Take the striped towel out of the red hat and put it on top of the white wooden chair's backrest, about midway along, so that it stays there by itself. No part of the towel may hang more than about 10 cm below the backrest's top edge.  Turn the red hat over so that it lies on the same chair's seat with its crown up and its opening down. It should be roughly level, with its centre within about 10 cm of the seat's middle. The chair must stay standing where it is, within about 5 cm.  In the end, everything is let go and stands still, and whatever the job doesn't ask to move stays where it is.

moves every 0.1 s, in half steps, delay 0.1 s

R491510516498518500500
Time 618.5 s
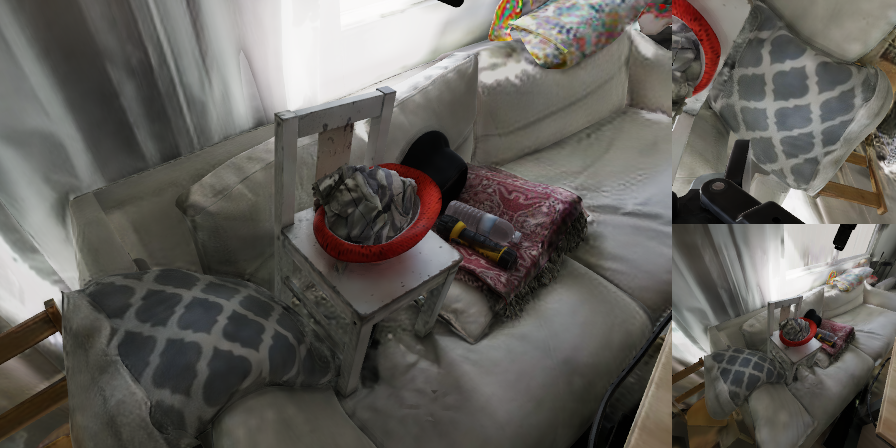C542 R522527343469595499460486409088e654458299

R482520531494534500500
R467536557490560500500
R454548578488578499500
R446556590488590497500
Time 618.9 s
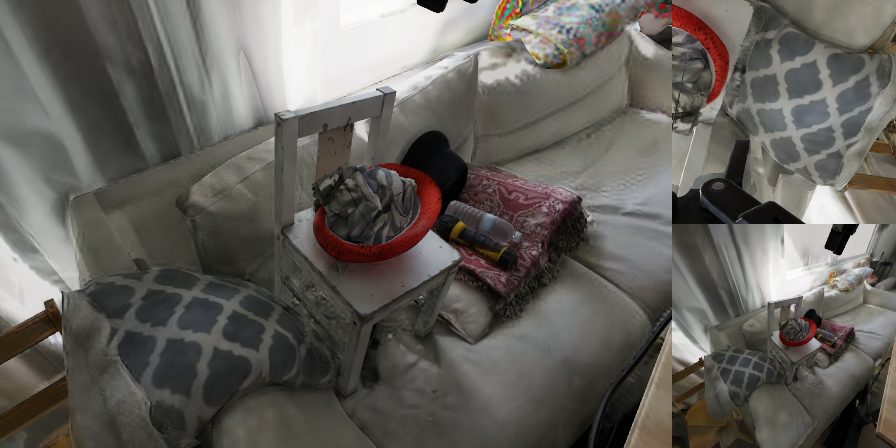C542 R520530347469595501444482419088e651458300

R441556593486594497500
R435552595486596497500
R433548595486598499500
R433548597486598499500
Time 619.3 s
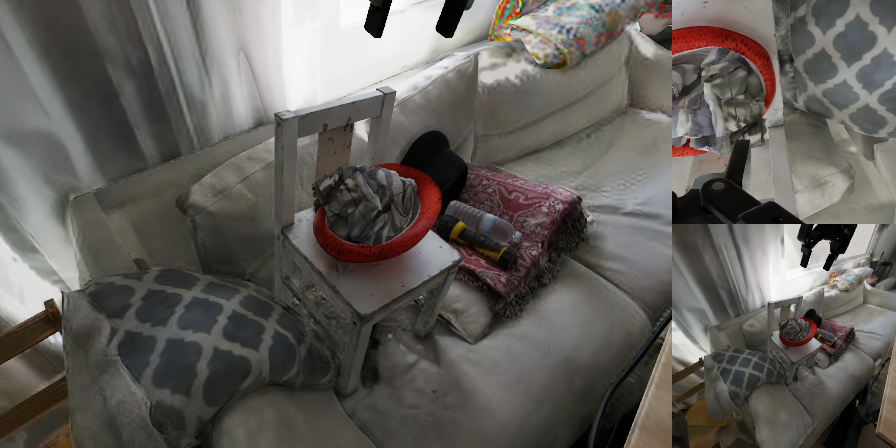C542 R513541361473596508411478461088e638457305

R433548595486598499500
R431548595484598499500
R429550597484598499500
R429550597484598501500
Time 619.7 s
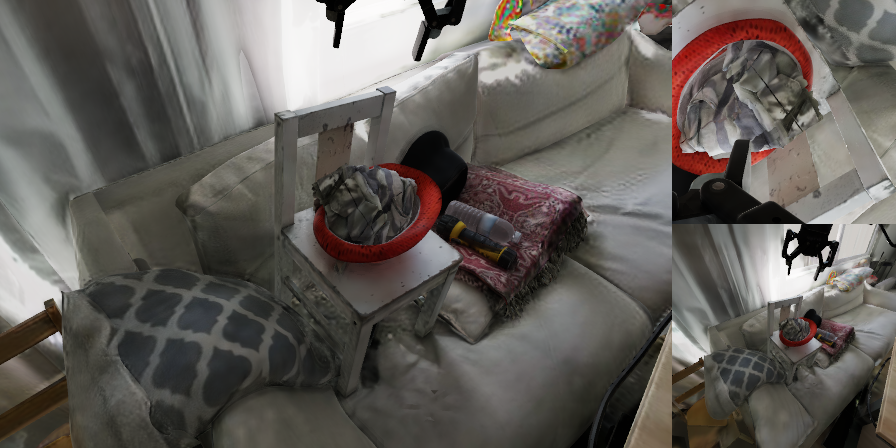C542 R506549373479597513403478511088e626458315

R431552597484598499500
R440544583486584499500
R451534570488570497500
R468518549492546496500
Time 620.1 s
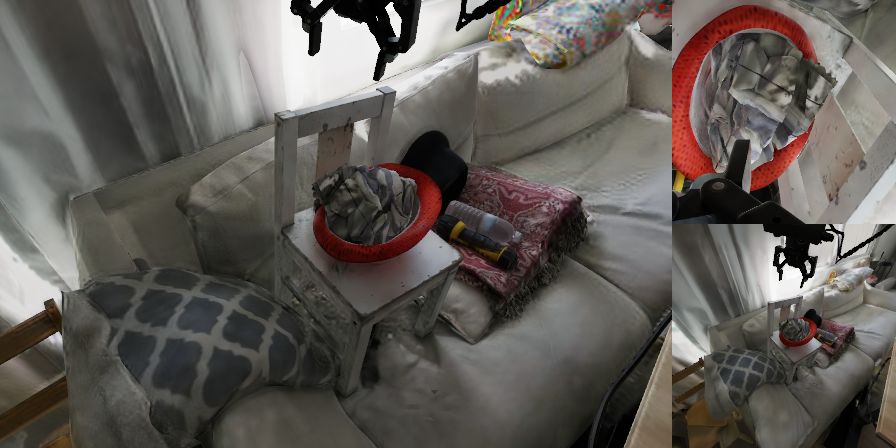C542 R498557384484598513417479552088e615462326

R483504529496526496500
R491494516498514496500
R498490510500508496500
R502490508502506496500
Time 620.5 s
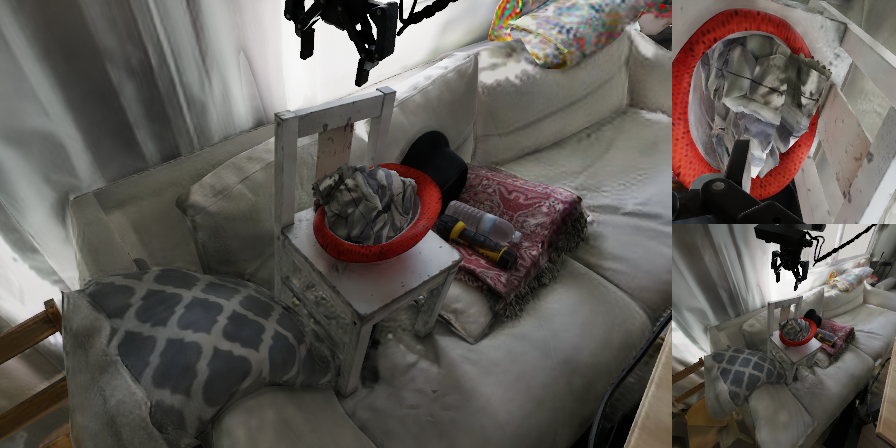C542 R496558387485598512423481560088e611465330

R502494506502504496500
R500496504
hold
hold
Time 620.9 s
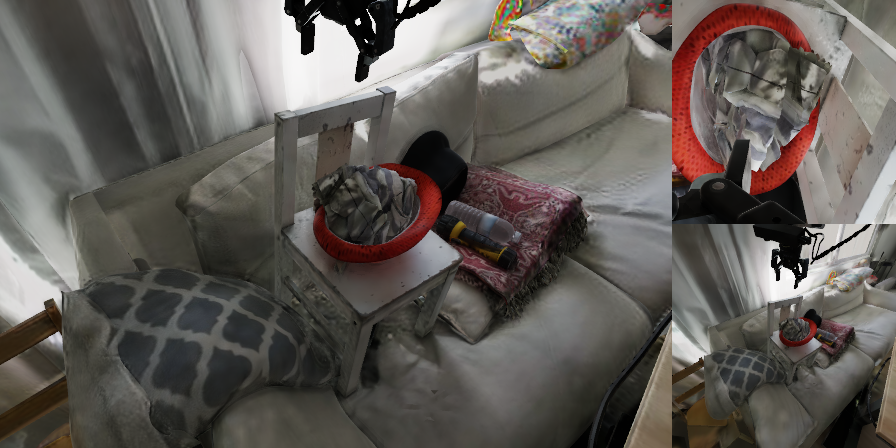C542 R496557388487598513423481562088e611465330

hold
hold
hold
hold
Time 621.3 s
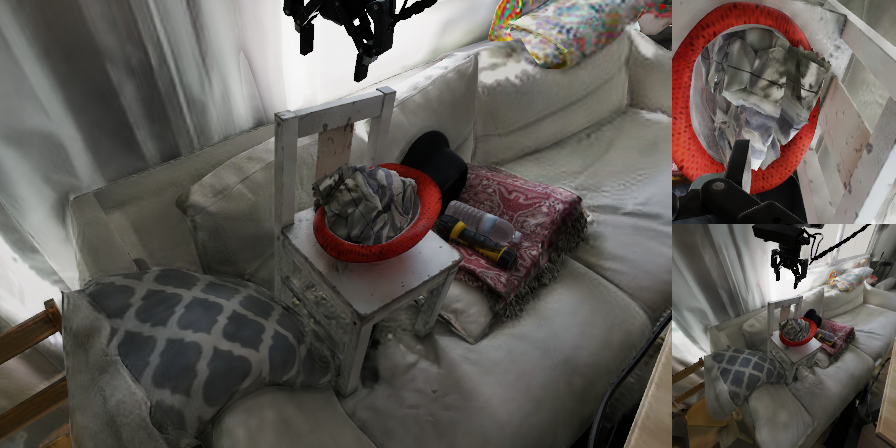C542 R496558388487598513424482562088e610465331

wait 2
R512524507498504500500
R521546515496508498500
R539586526494514496500
R551616532492518496500
R554634537492520498494
R554640541492522500494
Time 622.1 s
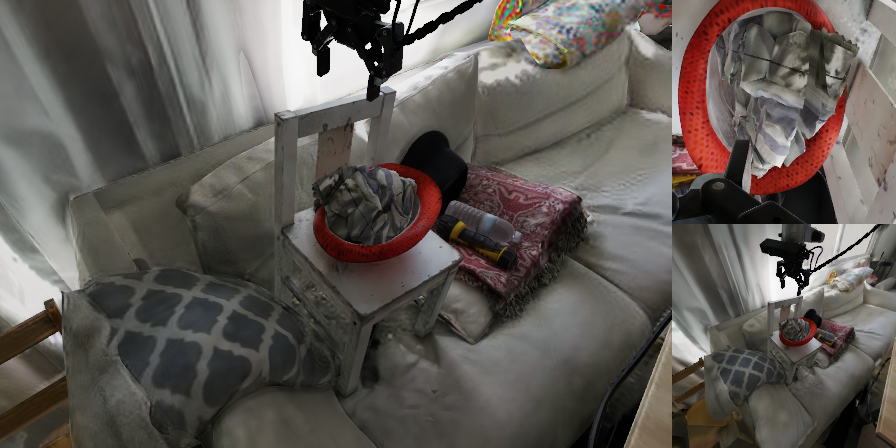C542 R503571393493599510428488568087e608467334

R552642539492520500493
R548640538492520502500
R535642530494516504500
R521644525496512504500
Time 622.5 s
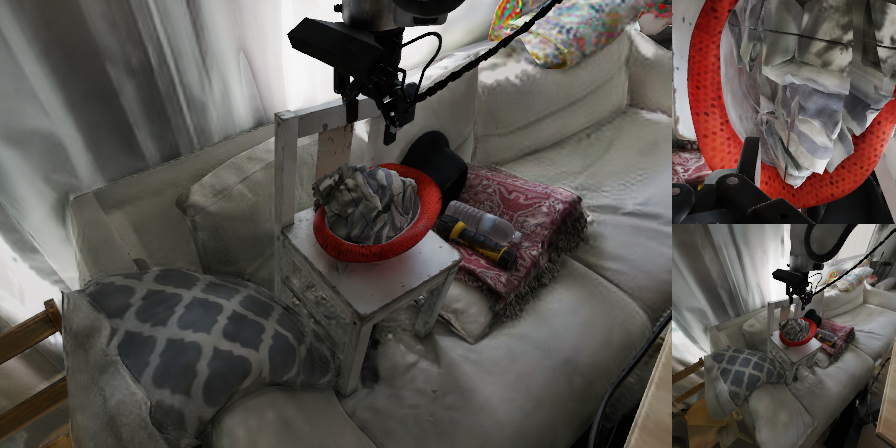C542 R511593399497600506435493576080e603472341

R507624514498508506500
R500604508500504506500
R494562504502502506500
R492526504502502506500
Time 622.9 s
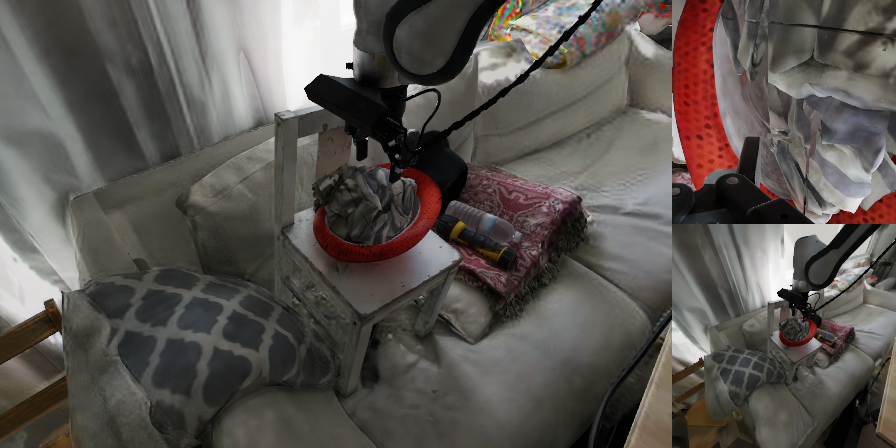C542 R513611400498600504437495577080e598478346

R492502504504502506500
R492492506504502506500
R494492506504502506500
R496494504
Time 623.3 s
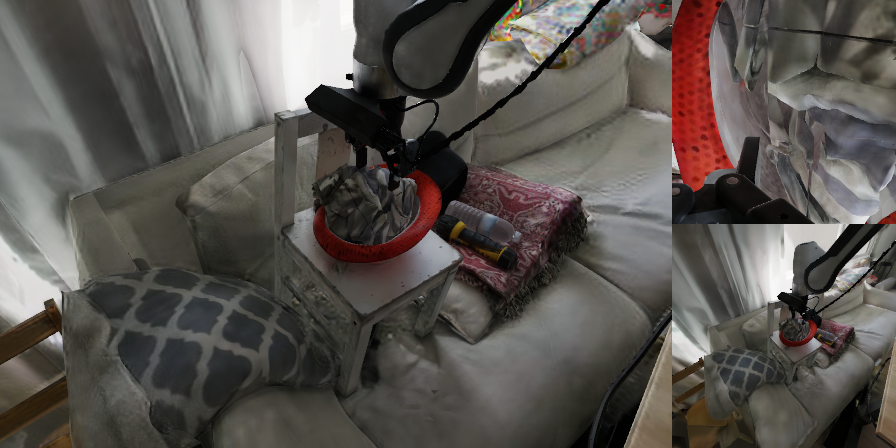C542 R512612401497600505437494578080e597480347

R498496502
hold
R506498496
R508500496
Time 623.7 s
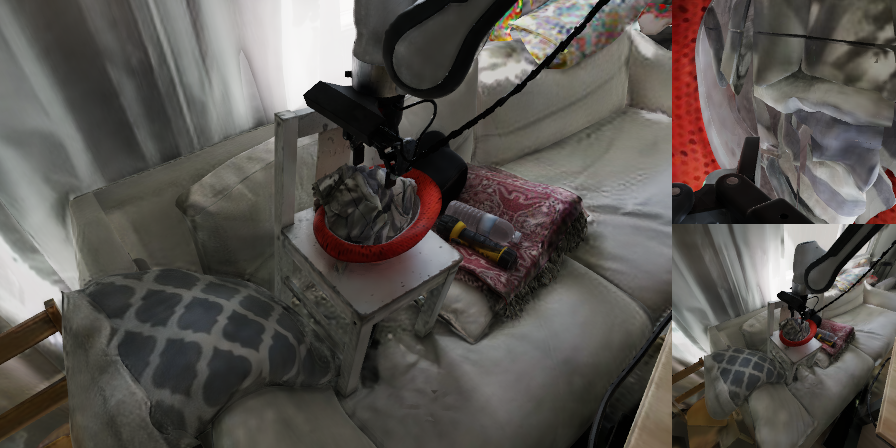C542 R511612401495600506438492578080e597480347

R508498496
R506496496
R504494498
R502494498
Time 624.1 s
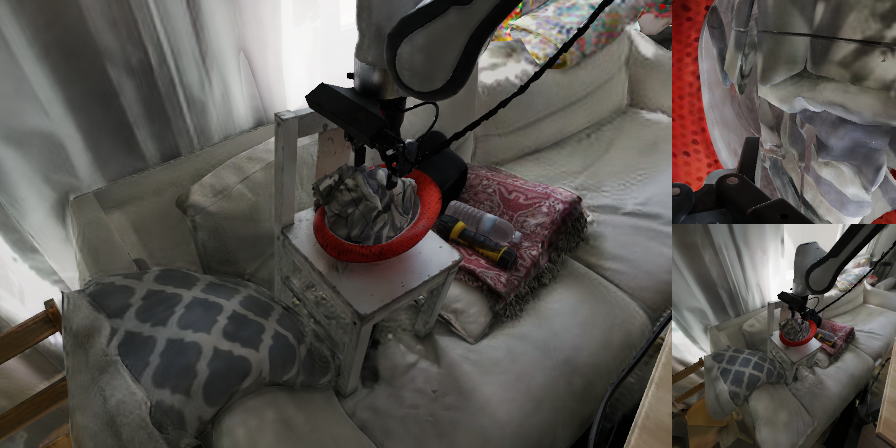C542 R511612401495600506438492578080e598480347

hold
hold
hold
hold
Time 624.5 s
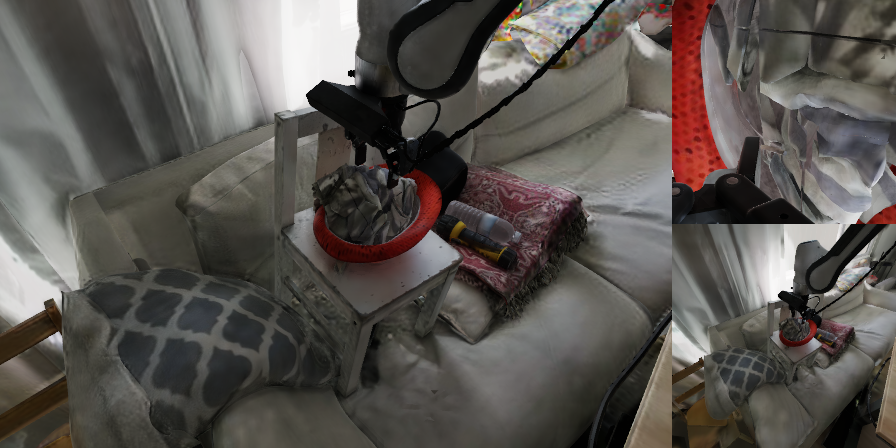C542 R512612401495600506438492578080e598480347

hold
R498522502
R496544504
R494564506
R490580508
R488580507
R486574509
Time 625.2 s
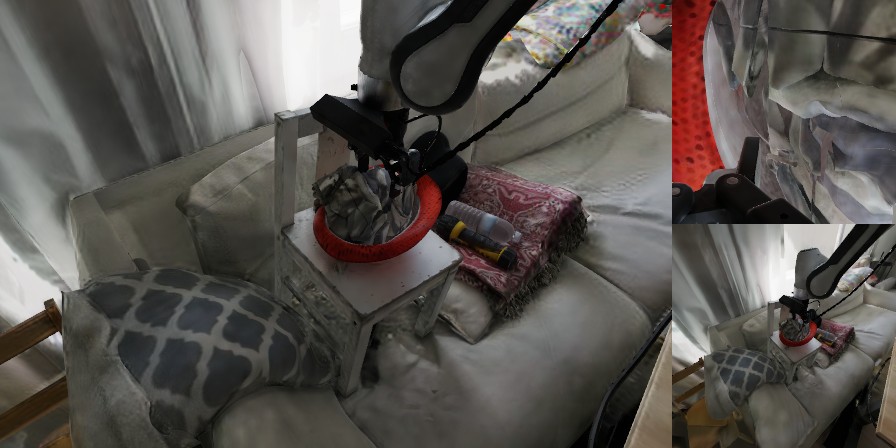C542 R513619400495600506438493578080e596482349

R481560511
R479548513
R477532515500500500460
R479526513500500500460
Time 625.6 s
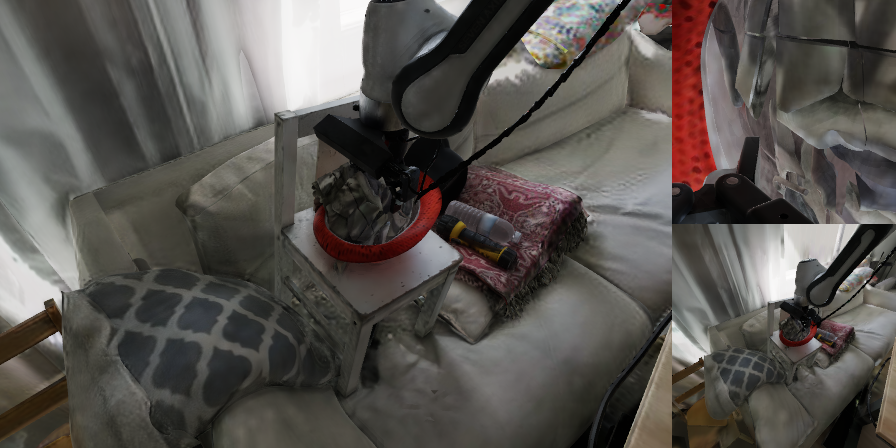C542 R513625400495600505438493578077e593485350

R481524513500500500460
R483524513500500500460
R483524511500500500460
R482522507500500500460
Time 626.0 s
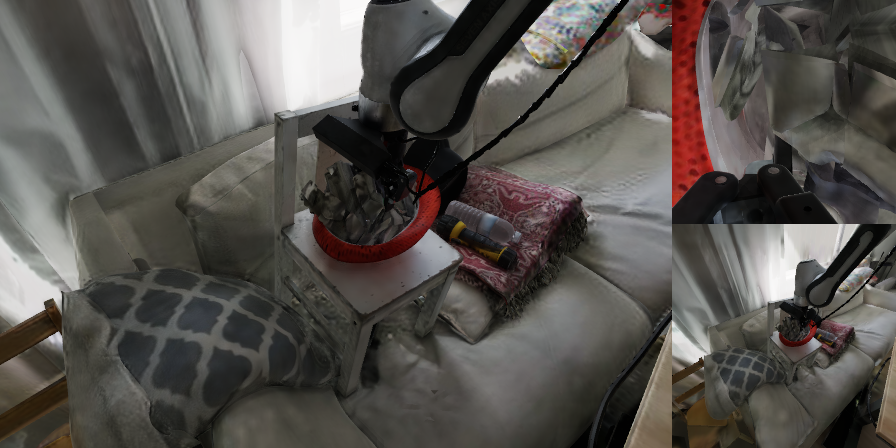C542 R513626401495600506438493578051e593486350

R482518507500500500460
R486514505500500500460
R490512502500500500460
R494510500500500500460
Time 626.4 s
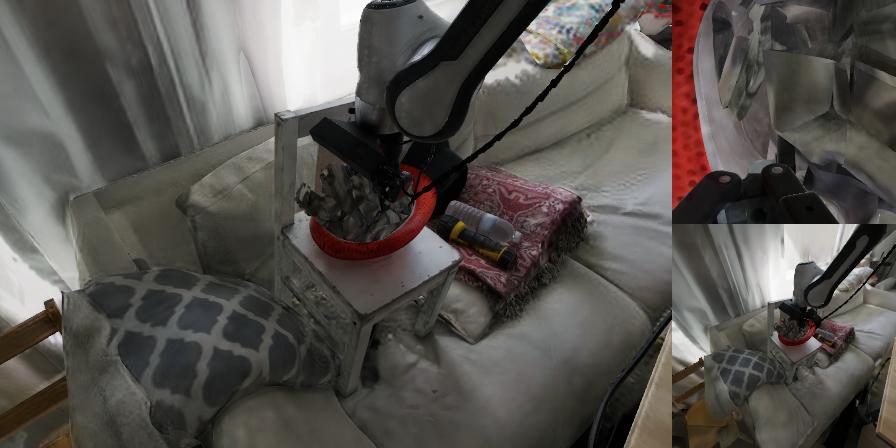C542 R511626402495600506438492578049e592487351

R496510500500500500460
R496510500
R496510500
R496510500
R496510500
R496510500
R496510500
R496510500
R496510500
R496510500
R496510500
R496510500
R496510500
R496510500
R496510500
R496510500
R496510500
R496510500
R500488498
R502466498
R504438496
R508412494
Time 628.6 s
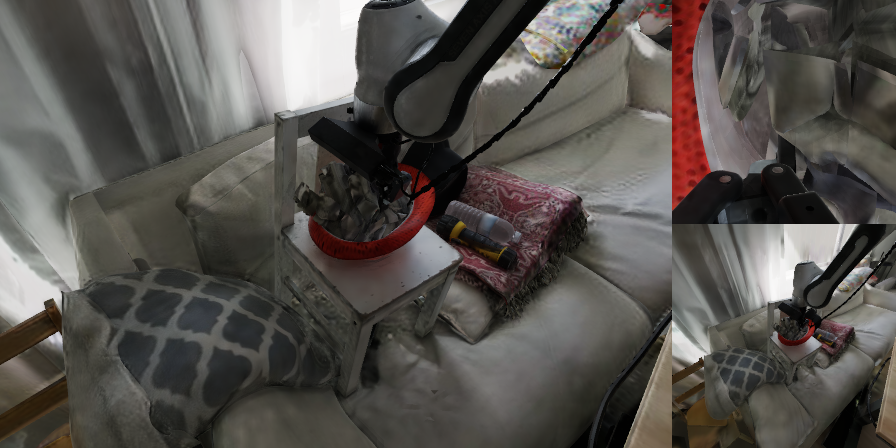C542 R510626402494600507438491578048e592486350

R515376489
R523348481
R527330473496500498460
R534326468494500498460
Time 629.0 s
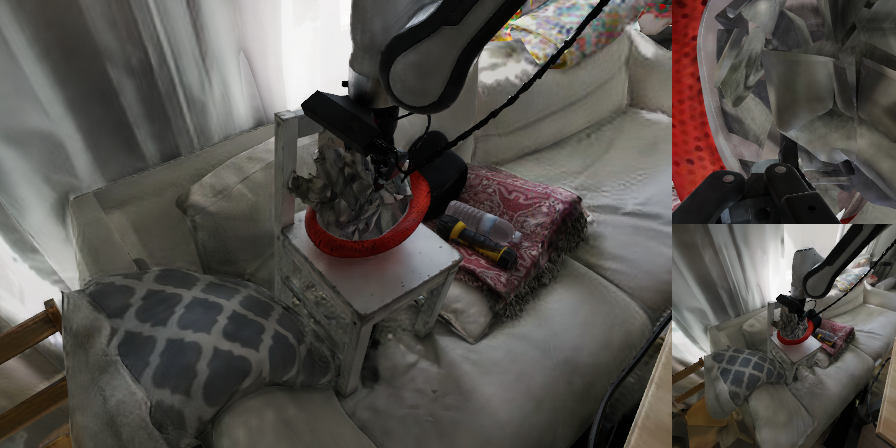C542 R509610404494599509438489578046e596480346

R540326462490500500460
R544328458488500499490
R544330458486498501490
R544330458486496501490
